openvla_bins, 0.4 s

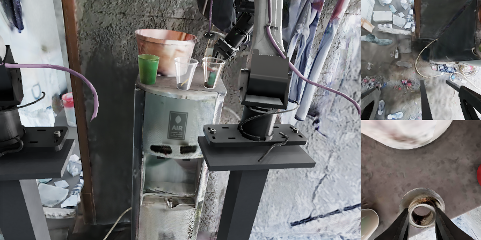R 123 -203 913, -56 67 49, 41 -29 86, 27. L -367 -335 549, -11 56 82, 99 -2 15, 90. Camera 279, 7 -89 -46

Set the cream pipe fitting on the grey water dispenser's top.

125 149 134 125 127 128 61 128 128 128 128 128 128 255
